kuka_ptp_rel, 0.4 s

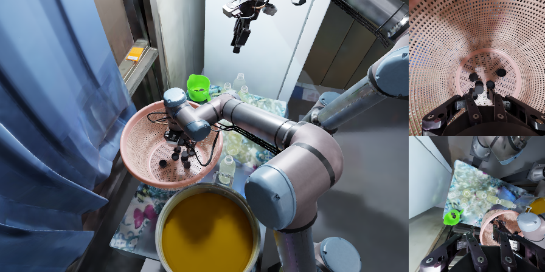R joints 62 -106 93 -79 -71 -42, 436 -288 433, 20 26 -94, -27 94 20, 50. L joints 50 -61 88 -113 -88 51, 579 -4 101, -3 5 -100, 100 -2 -3, 46. Camera 356 505 1036, 13 -53 -84, -97 -24 0

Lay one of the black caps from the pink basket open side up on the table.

R: GRIP(50.4)
L: PTP_REL {A1 -0.41, A2 0.39, A3 5.12, A4 -8.53, A5 -0.49, A6 -0.73}
L: GRIP(45.7)
